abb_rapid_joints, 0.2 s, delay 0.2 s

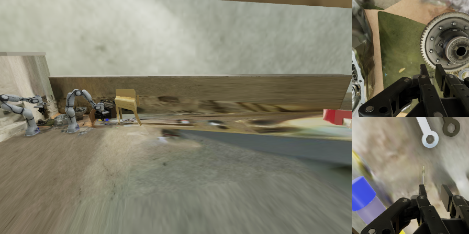R joints -57 16 -4 -137 -1 149 -117, 225 -728 56, -5 4 -100, -82 57 7, 27. L joints -58 -54 54 -159 45 113 -41, 331 283 214, 0 0 -100, -1 100 0, 17. Camera -2819 -1555 1229, 92 -17 -36, -19 -98 0
T_ROB_R: MoveAbsJ [-57.2,15.6,-4.1,-137.5,-1.0,148.9,-116.8], vmax, fine, tool0;
T_ROB_R: g_MoveTo 26.9;
T_ROB_L: MoveAbsJ [-57.9,-53.8,54.2,-159.2,45.5,112.6,-41.1], vmax, fine, tool0;
T_ROB_L: g_MoveTo 17.0;

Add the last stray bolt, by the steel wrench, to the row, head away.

T_ROB_R: MoveAbsJ [-57.7,20.8,-4.1,-135.6,-0.8,152.8,-118.2], vmax, fine, tool0;
T_ROB_R: g_MoveTo 26.5;
T_ROB_L: g_MoveTo 17.5;
